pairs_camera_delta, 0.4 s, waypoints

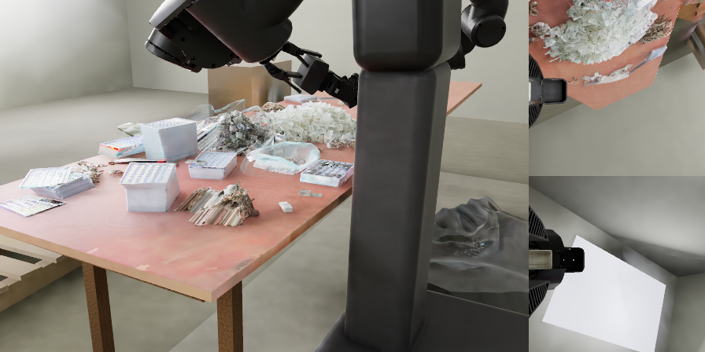R 12 -279 1167, -83 -30 -47, -48 82 31, 33. L -16 -290 1151, 39 -12 91, 48 -82 -31, 17. Camera 391, 0 -95 -31

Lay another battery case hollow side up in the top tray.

R: position x=-2 y=-1 z=-2 rotation rx=+0.0 ry=-0.2 rz=+0.5 grip=-22 | L: position x=+0 y=+0 z=+0 rotation rx=+0.0 ry=+0.0 rz=+0.0 grip=-6
